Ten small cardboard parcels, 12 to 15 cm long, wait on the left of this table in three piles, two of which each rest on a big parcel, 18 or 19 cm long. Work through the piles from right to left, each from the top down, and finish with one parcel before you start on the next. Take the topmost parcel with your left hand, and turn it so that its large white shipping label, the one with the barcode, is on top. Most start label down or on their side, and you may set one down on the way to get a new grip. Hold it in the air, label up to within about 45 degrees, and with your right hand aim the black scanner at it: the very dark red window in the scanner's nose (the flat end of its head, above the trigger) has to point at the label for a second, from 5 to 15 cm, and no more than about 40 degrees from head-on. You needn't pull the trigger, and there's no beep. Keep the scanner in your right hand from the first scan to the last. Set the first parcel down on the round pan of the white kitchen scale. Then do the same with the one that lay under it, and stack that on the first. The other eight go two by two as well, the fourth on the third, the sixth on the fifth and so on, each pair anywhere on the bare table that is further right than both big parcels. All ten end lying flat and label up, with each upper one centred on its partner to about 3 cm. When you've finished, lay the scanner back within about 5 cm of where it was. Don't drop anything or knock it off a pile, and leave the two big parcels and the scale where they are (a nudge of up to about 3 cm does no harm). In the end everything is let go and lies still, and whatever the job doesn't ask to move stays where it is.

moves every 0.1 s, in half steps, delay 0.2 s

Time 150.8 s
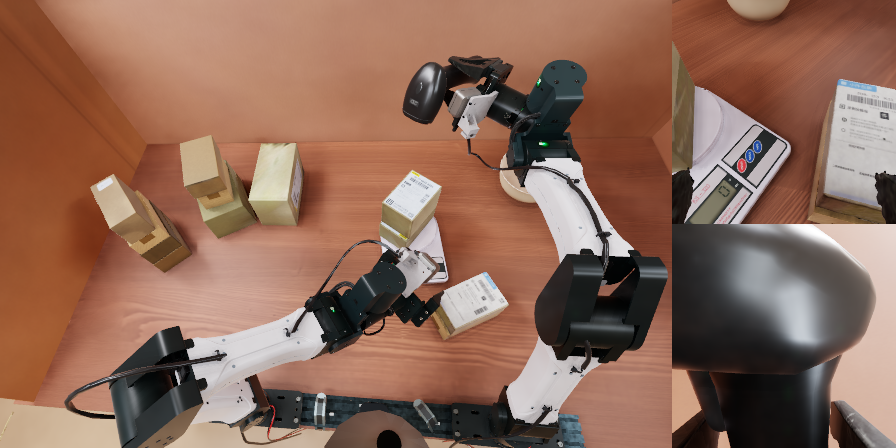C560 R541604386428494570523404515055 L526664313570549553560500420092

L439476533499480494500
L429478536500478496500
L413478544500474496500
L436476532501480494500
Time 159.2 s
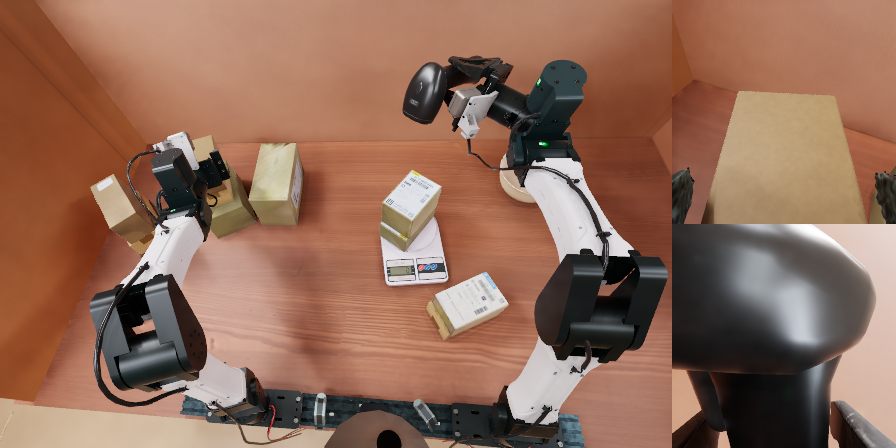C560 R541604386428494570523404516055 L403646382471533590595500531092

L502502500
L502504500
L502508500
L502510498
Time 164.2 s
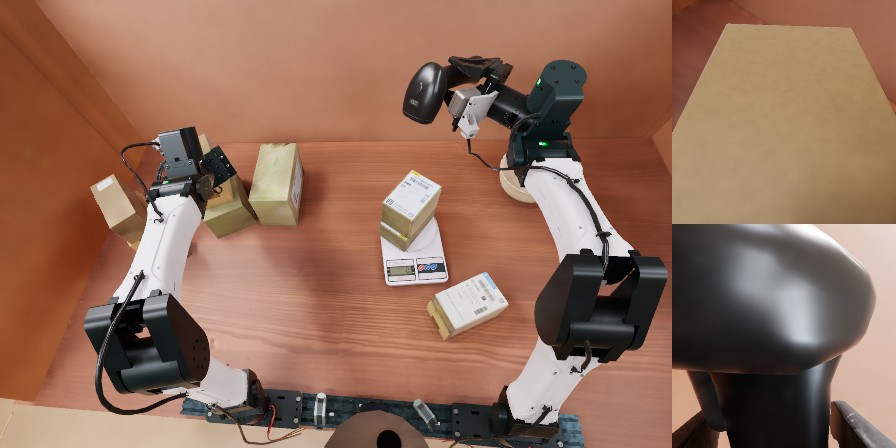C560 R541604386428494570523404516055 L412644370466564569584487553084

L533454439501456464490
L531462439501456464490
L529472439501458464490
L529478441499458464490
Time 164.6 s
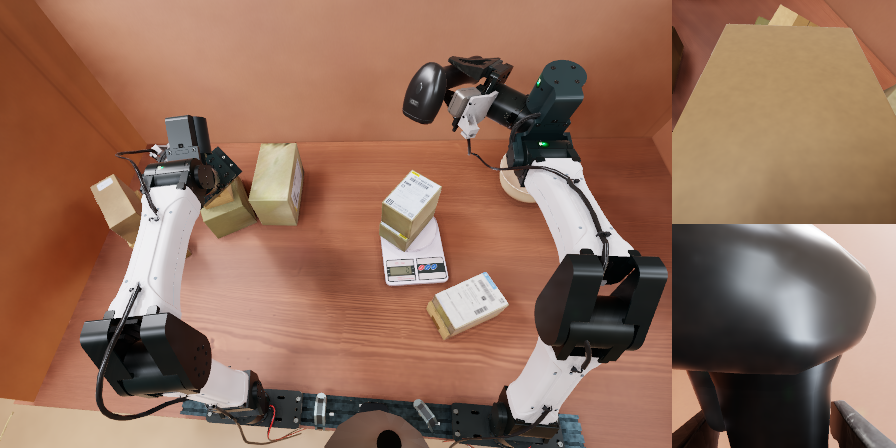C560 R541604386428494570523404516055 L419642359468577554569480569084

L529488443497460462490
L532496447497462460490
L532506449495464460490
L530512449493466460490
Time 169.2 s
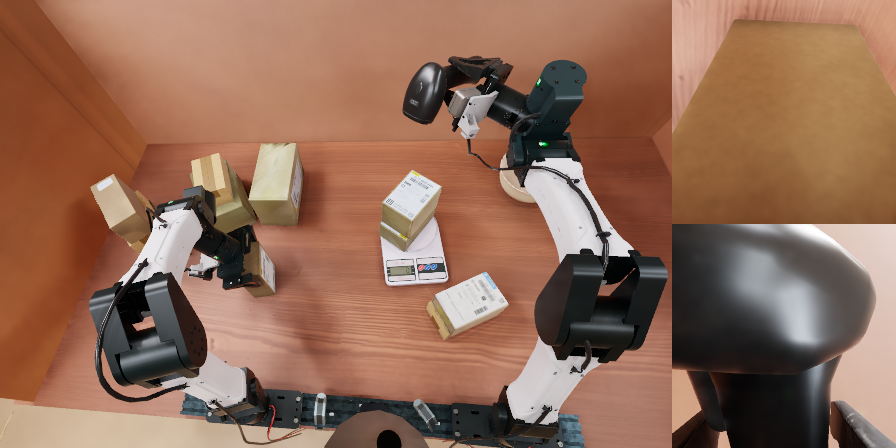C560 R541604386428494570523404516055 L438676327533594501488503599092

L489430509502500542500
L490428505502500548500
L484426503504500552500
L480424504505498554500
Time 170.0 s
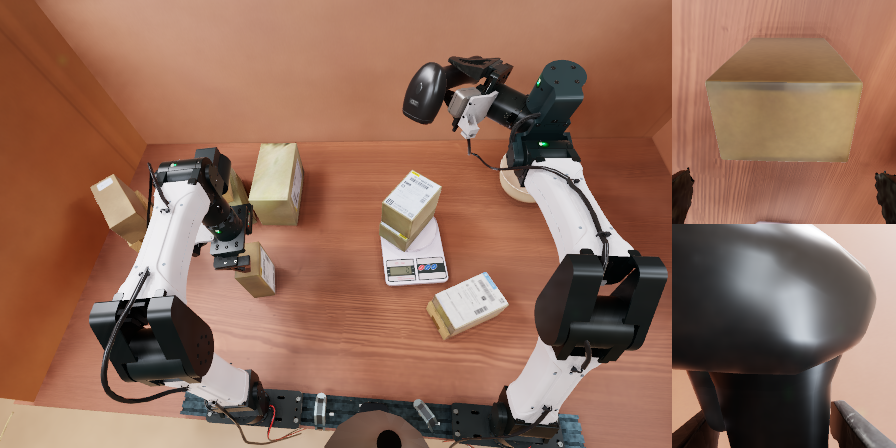C560 R541604386428494570523404516055 L437661327502600498509502600092

L494482504507658507500
L496482504506664505500
L497482506506666505500
L497482506506668505500
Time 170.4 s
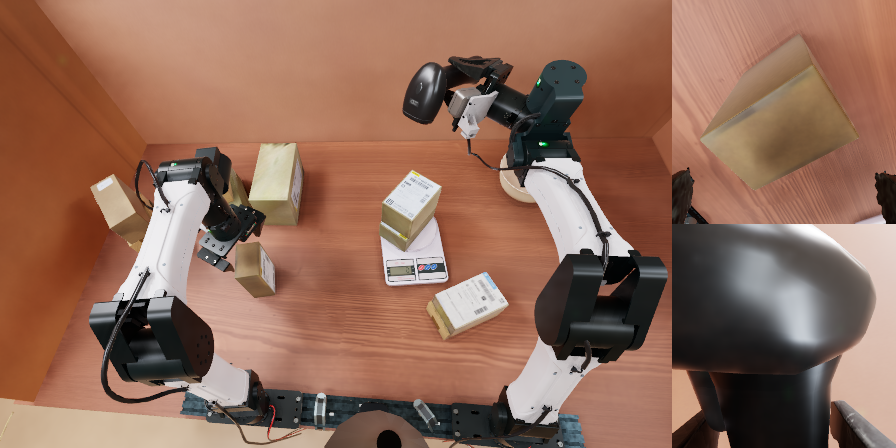C560 R541604386428494570523404516055 L436661327502600499573500569092

L499482506506668505500
L499482506506668505500
L499482506506668505500
L499482506506670503500
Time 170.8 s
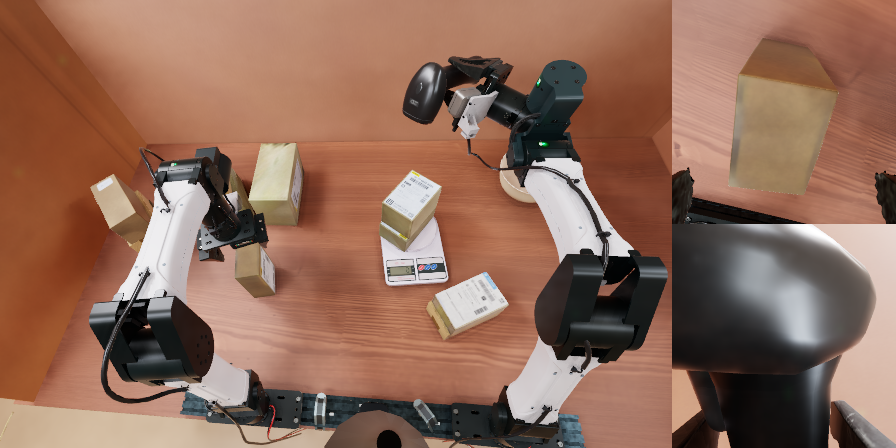C560 R541604386428494570523404516055 L435661326503600499600498508092

L501482506506670503500
L501482506506670503500
L501482506506668503500
L501482506506668503500
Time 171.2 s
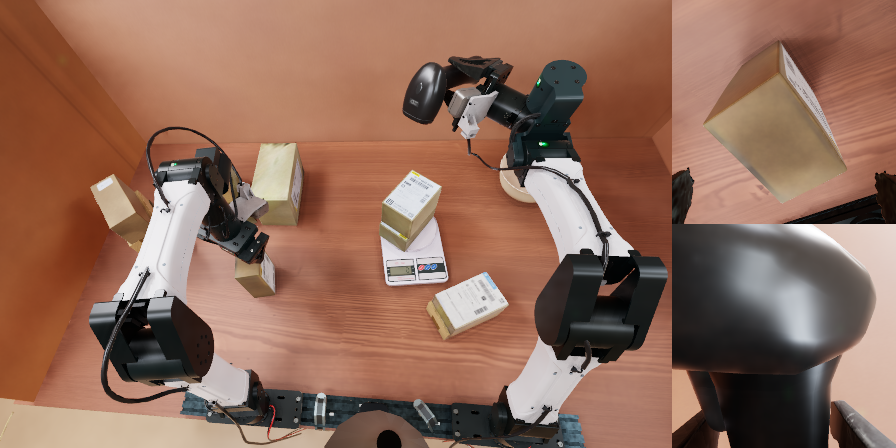C560 R541604386428494570523404516055 L435661327503600498576496435092

L499484506501624514500
L496484504500580526500
L494488504497542538500
L490492505498524548500
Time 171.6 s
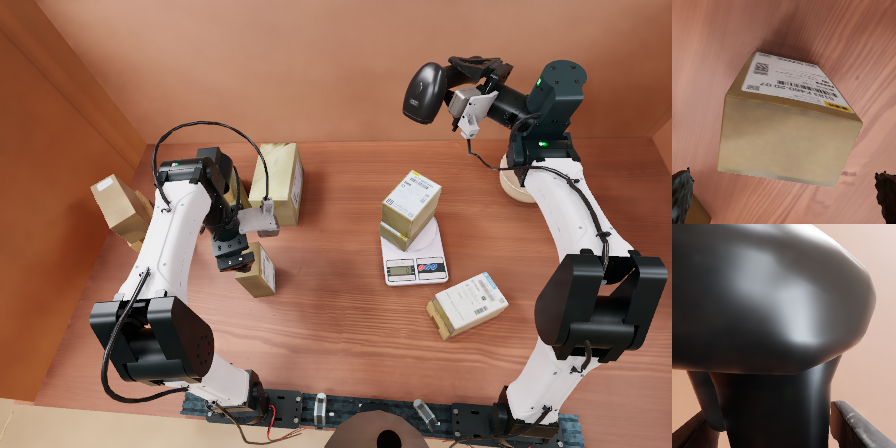C560 R541604386428494570523404516055 L434661327496600496520497402092

L487498507497512554500
L483506508497506556500
L480512506496500549500
L482514504497498538500
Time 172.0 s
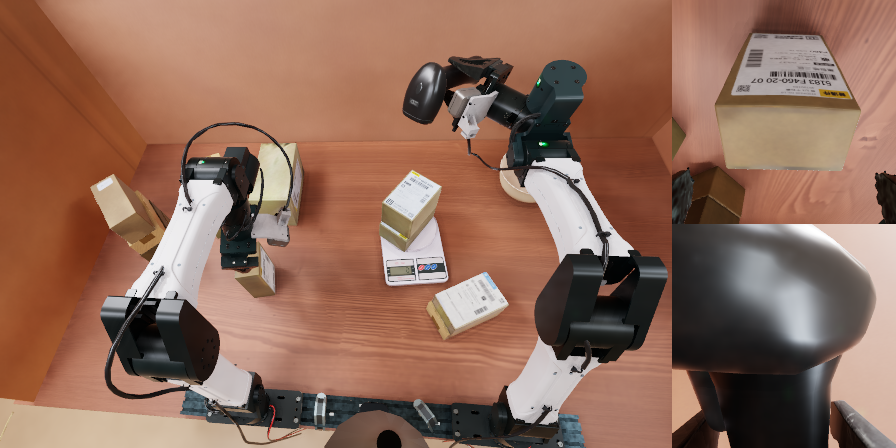C560 R541604386428494570523404516055 L435661327476597495512498401092

L484516499497498530500
L490518499496500526500
L494520501498502524500
L496516502498502520500
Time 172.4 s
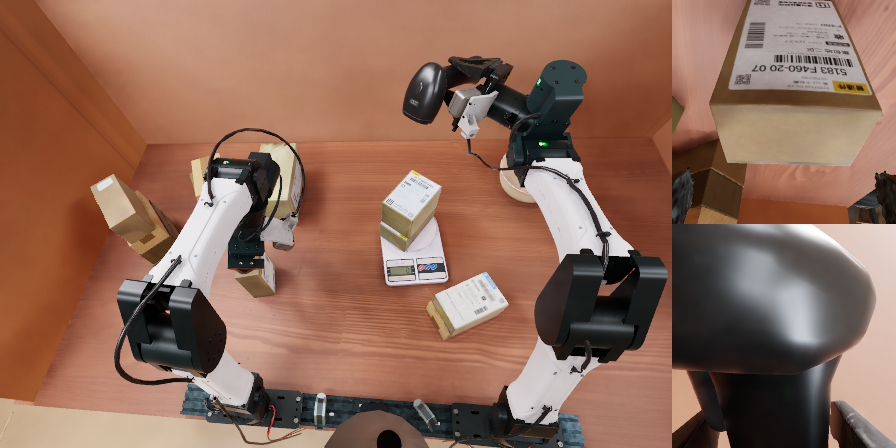C560 R541604386428494570523404516055 L433663327462592493514498401092

L496508502499502514500
L496504502499504510500
L498504502499504508500
L500504502499504506500
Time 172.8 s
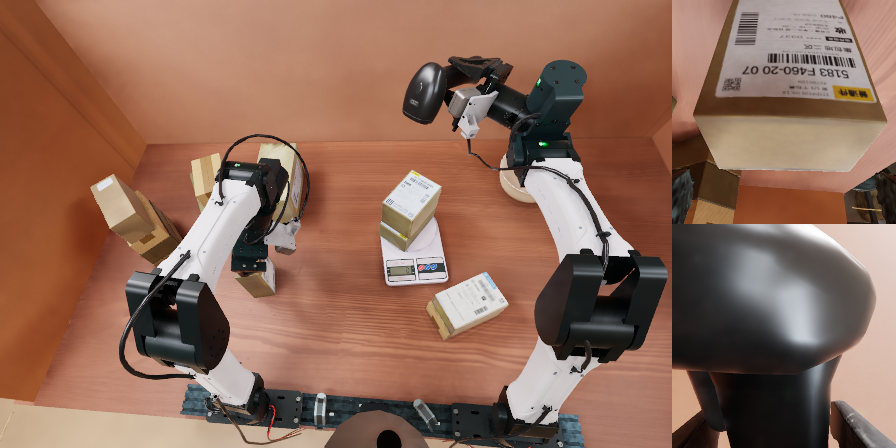C560 R541604386428494570523404516055 L432664326457590492515498401092

L500504502499504506500
L500504502499504506500
hold
hold
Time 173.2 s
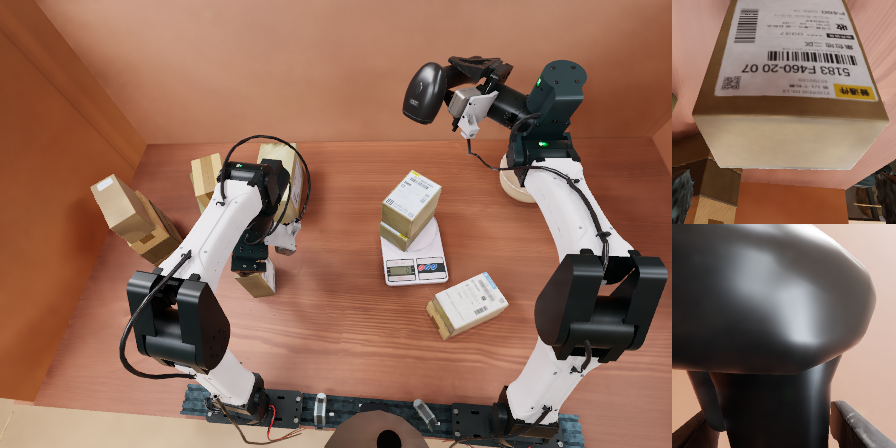C560 R541604386428494570523404516055 L432665327455589492513498401092

hold
hold
hold
hold
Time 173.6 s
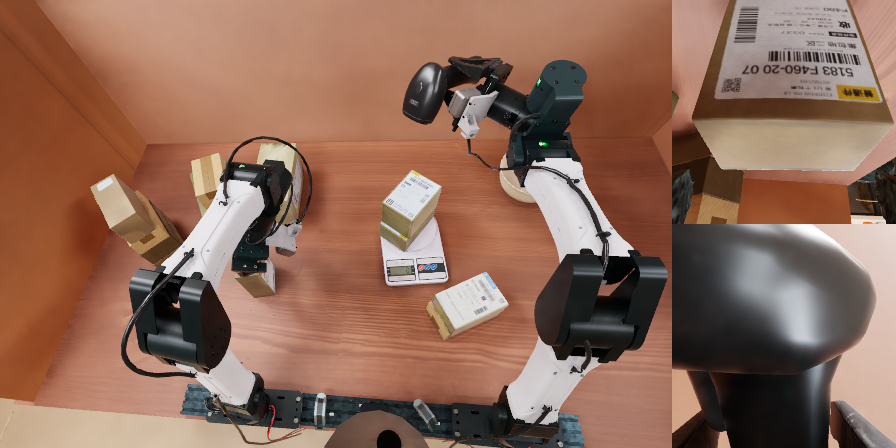C560 R541604386428494570523404516055 L432665327454588492513498401092

L498504498502500500500
L496508498
L496508496
L498504498
L498506498
L498508498
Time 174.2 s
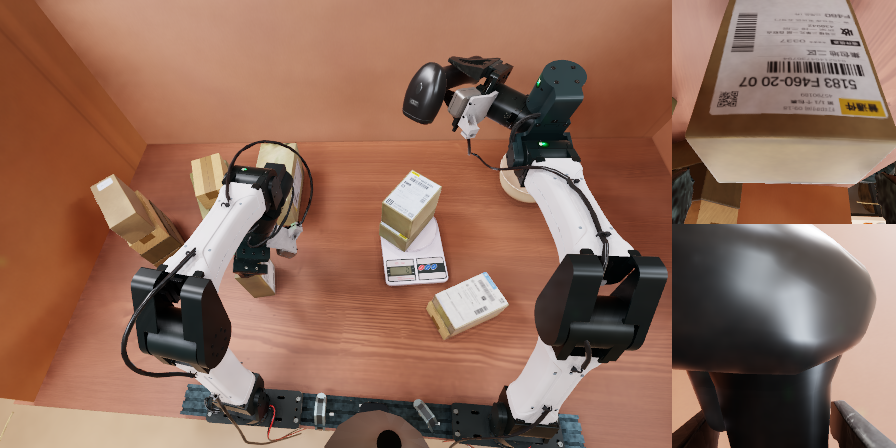C560 R541604386428494570523404516055 L432667327453588492513498401092

L498510498
L498508498
L498504498
hold
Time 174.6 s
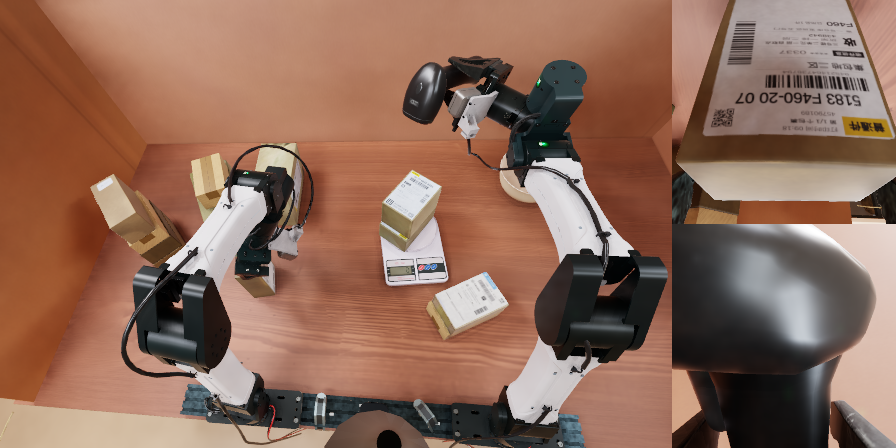C560 R541604386428494570523404516055 L432670327453588492513498401092

L498496500
L498494500
L498494500
L498494500
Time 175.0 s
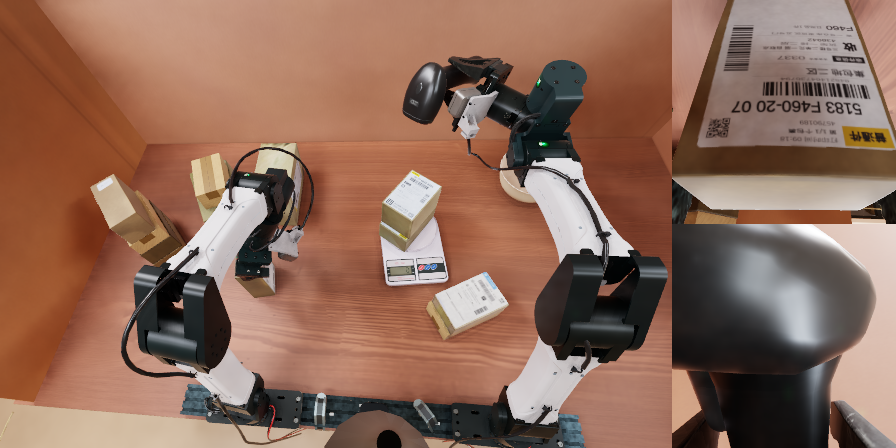C560 R541604386428494570523404516055 L432670326453588492513498401092

L498494500
L498494500
L498494500
L500494500
L500494500
L500494500
L500496500
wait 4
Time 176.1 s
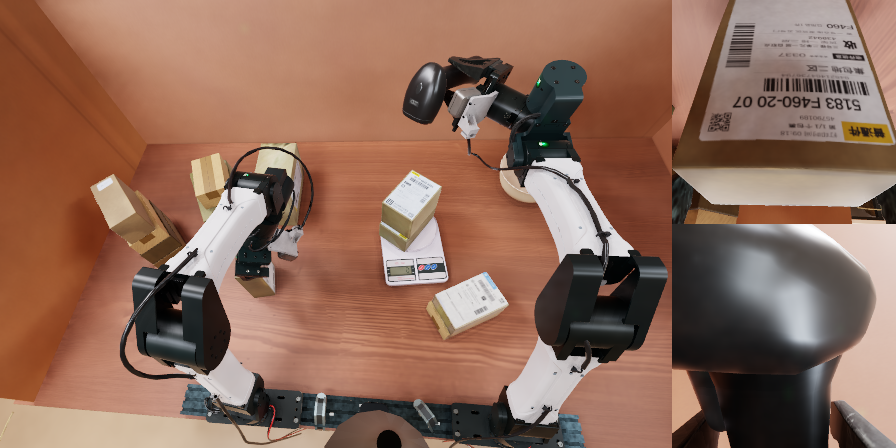C560 R541604386428494570523404516055 L432670326454588493513499401092

L500514500
L500530500
L498544498
L497548494
L497550494
L499552494494502501500
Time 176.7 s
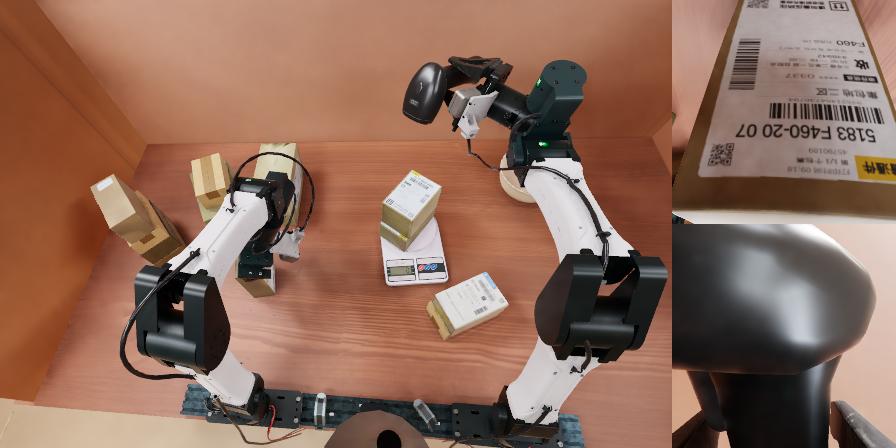C560 R541604386428494570523404516055 L432676327454589496513502401092

L499538494492502501500
L499526492492502501500
L499520494492502501500
L500518496492502501500
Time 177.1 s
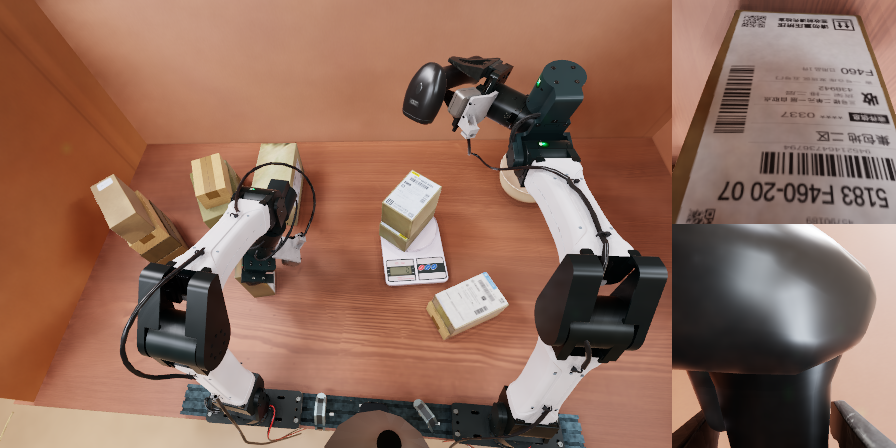C560 R541604386428494570523404516055 L432679327454589496513502401092

L500516496492502501473
L500516496492502501473
L500516496492500501481
L500516496492500501481
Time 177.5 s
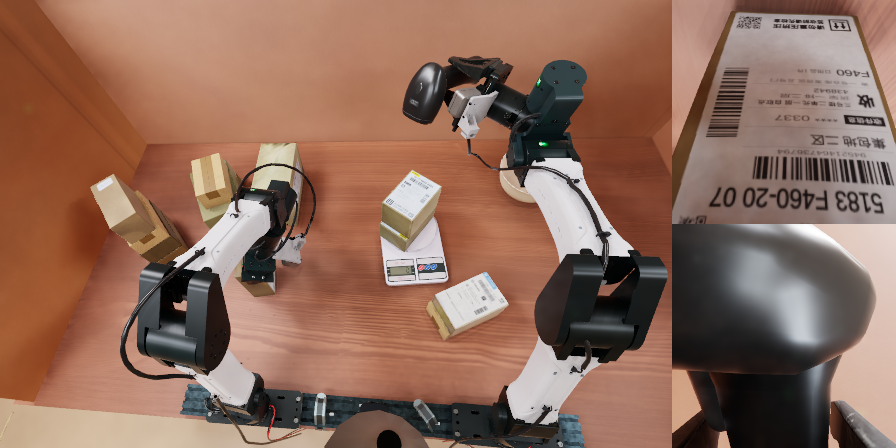C560 R541604386428494570523404516055 L432679327454589496512502401084

L500514498494502501481
L500484498494500501490
L500454496494500501490
L502452502
L510458517511492485490
L515466517518484472490
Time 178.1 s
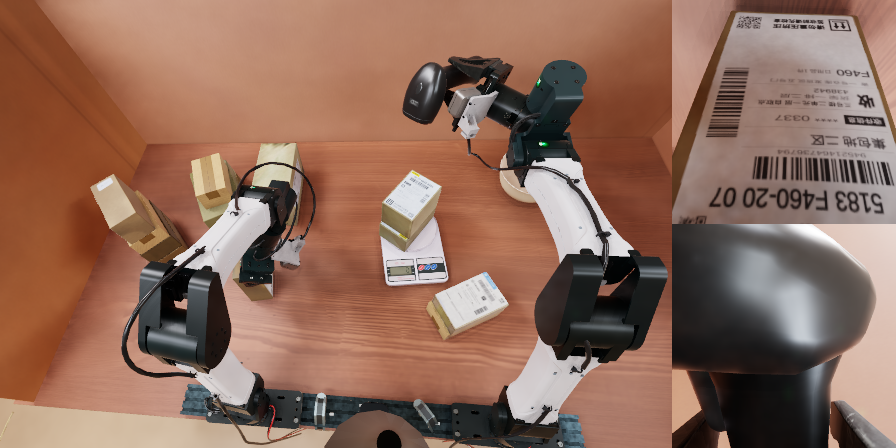C560 R541604386428494570523404516055 L432676325454588492512497401084

L525464514521476464490
L537458515524472458490
L552450518528470455490
L558448515528468453490
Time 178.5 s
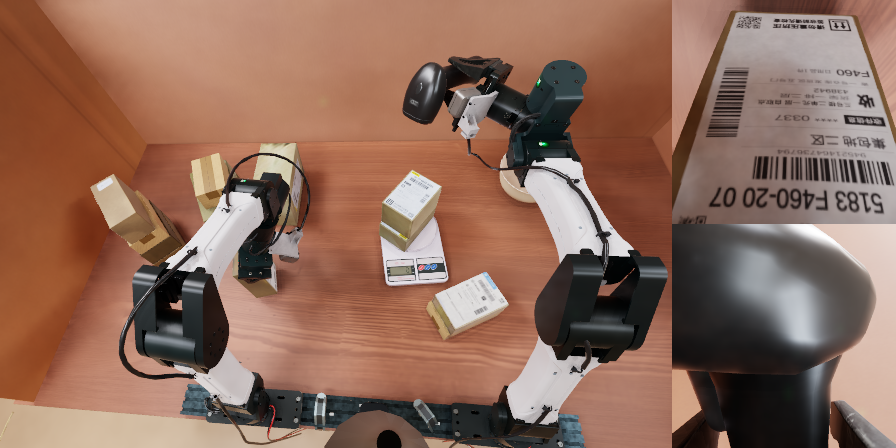C560 R541604386428494570523404516055 L434675326465593492519499402084

L565448514526466454490
L569448514526464454490
R486502495500498500490 L573446514528464451490
R471504490500494500490 L577444513528464451490
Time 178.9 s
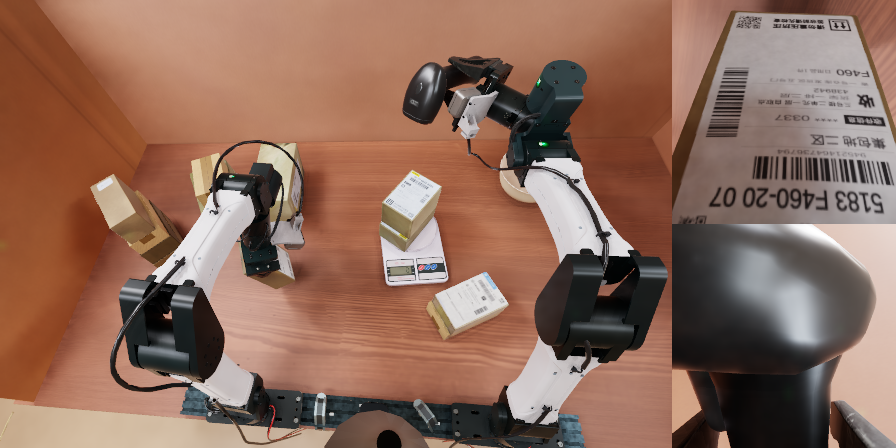C560 R541604386428494570523404516055 L442671328484599497533503406084

R458508483500490500490 L583442513530466451490
R440508477502488500490 L585446511528466451490
R430506474502486500490 L589448504526468450490
R427502470502484500490 L586456497522468450490
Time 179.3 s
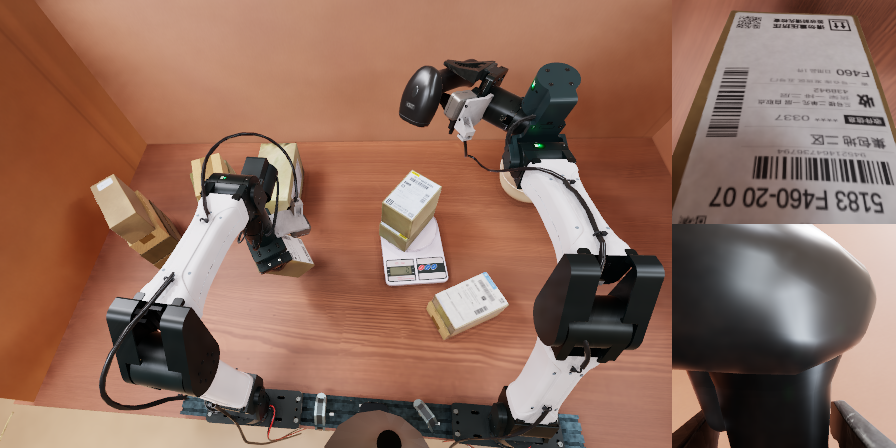C560 R536607386426495567523404517055 L451666330503599510548507413084

R429494466504484500490 L586458495520468450490
R431494466504486500490 L584458493518470450490
R429492464506484499490 L582456493518470448490
R428488462506484501490 L578456491518470448490
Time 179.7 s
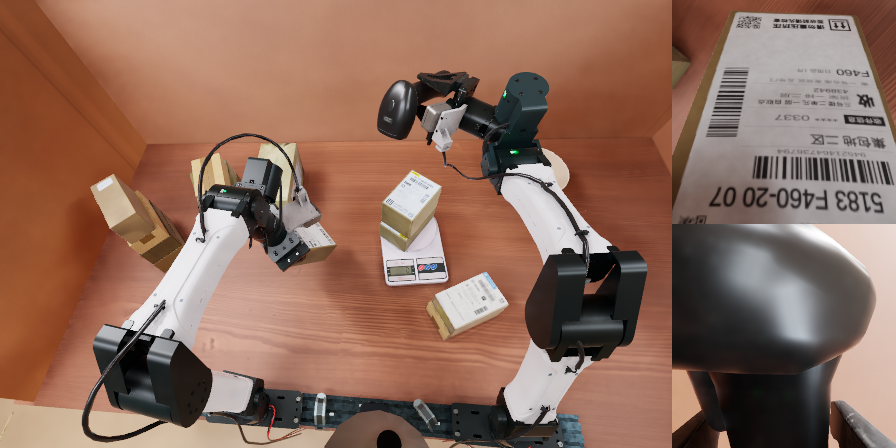C560 R523611382420496560521405521055 L464662332523594526563507422084

R430488462506484501490 L574458492518472448490
R430492462504486502490 L567458490516472448490
R453488472504490502490 L547466488509480461490
R458488474504490502490 L537468489505482465490
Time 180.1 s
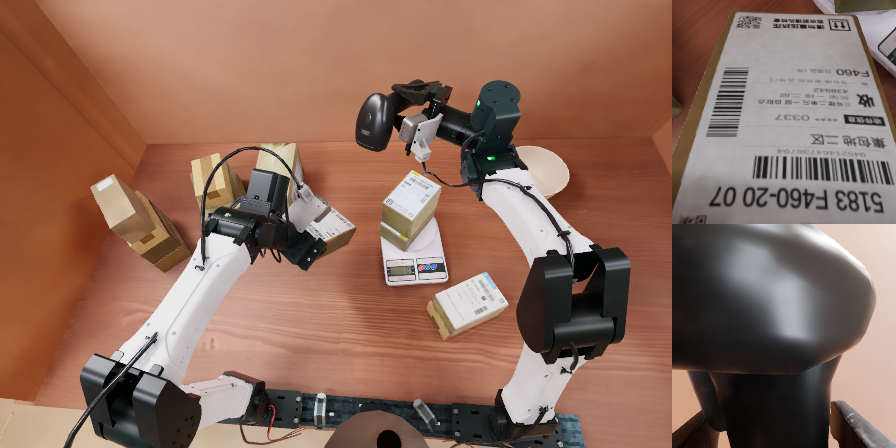C560 R511612378415495553519404522055 L474659333537583541573502432084

R462488475504492502490 L534468493509484465490
R460492475502490500490 L534464495511486465490
R468492481502492500490 L525466490508490473490
R475492484502494500490 L521464492506494477490
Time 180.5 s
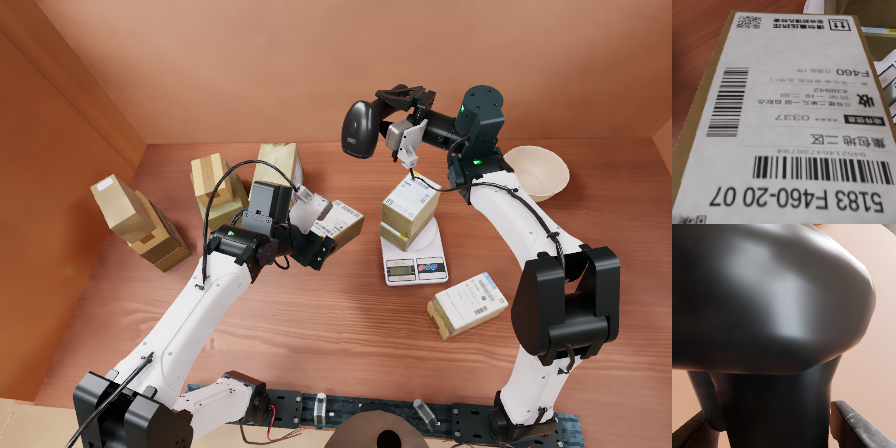C560 R505612376413495549518404522055 L477658333543576549579495438084

R477494486 L518462494506496479490
R475494486502494502490 L518460496506496479490
R475496486 L516458495506496481490
R477498488 L516460495506498481490
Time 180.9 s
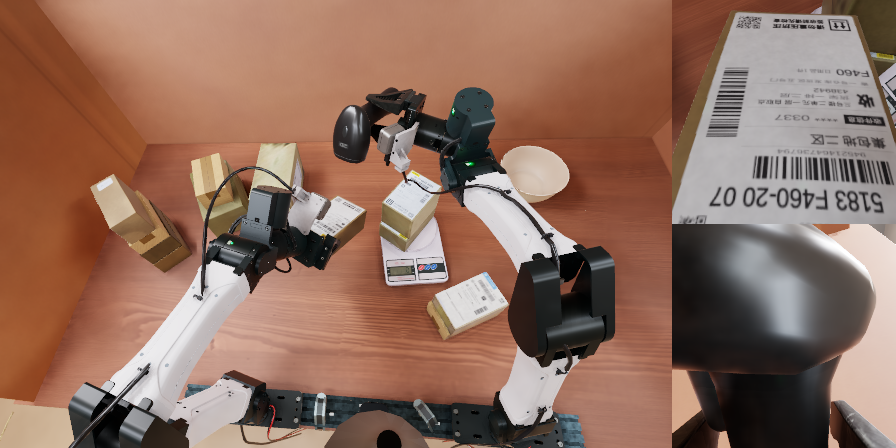C560 R502612374412494547518404522055 L478657333545573552581492441084

R479500490500496500490 L516460497509498483490
R477502490 L516460497509498483490
R483502493 L514464495507500485490
R490502495 L513468493505500488490
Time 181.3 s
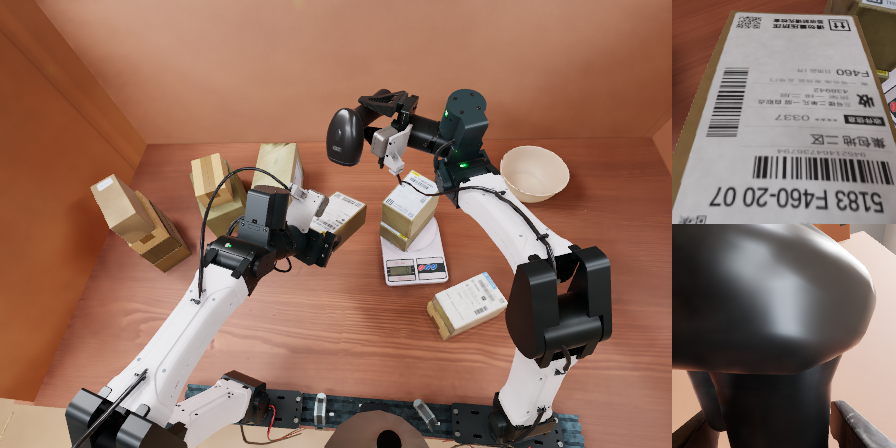C560 R500611373411494545517404522055 L479655334546570554582490443084

R494502499 L513470493505502488490
R496502498 L513470493505502488490
R496502498 L513472493507504489490
R496502498 L513470493507504489490
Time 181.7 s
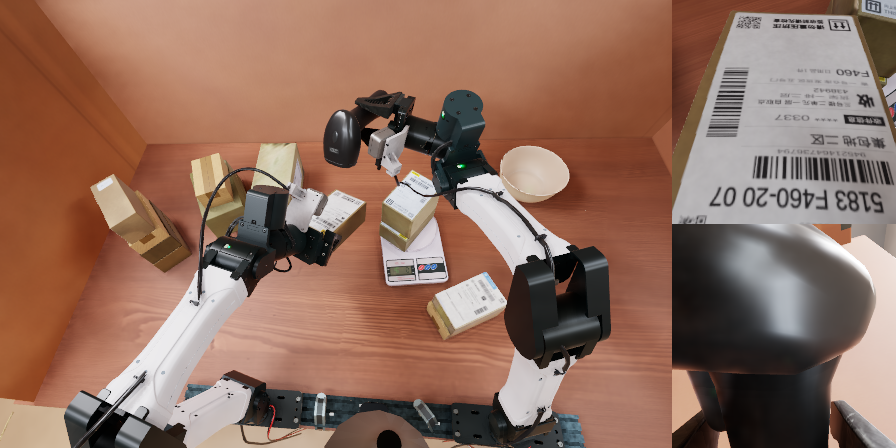C560 R499611372411494544517404522055 L479654334547569555582489444084

R496502498 L511476493505502492490
L508486495501502494490
L504494498
hold
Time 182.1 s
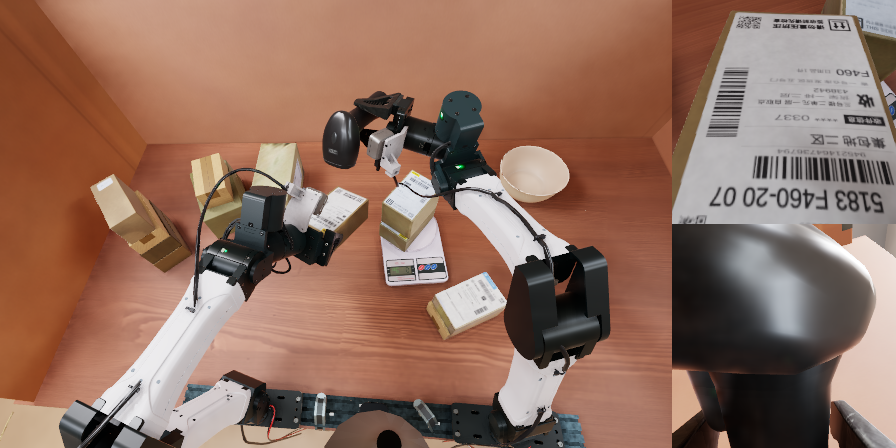C560 R498612372411494544517404522055 L480651333550566556581487443084

hold
hold
hold
hold
